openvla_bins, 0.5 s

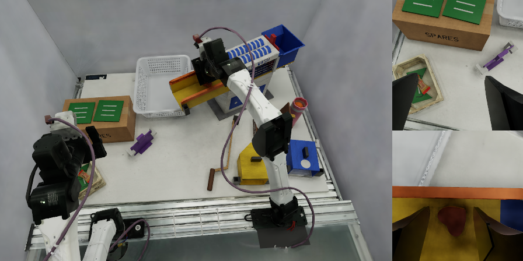R 39 -226 955, -30 -28 91, 89 -42 16, 54. L -342 38 711, -20 -54 82, 98 -19 11, 82. Camera 932, -1 -51 -86

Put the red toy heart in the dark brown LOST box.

128 133 137 118 133 125 164 128 128 128 128 128 128 254
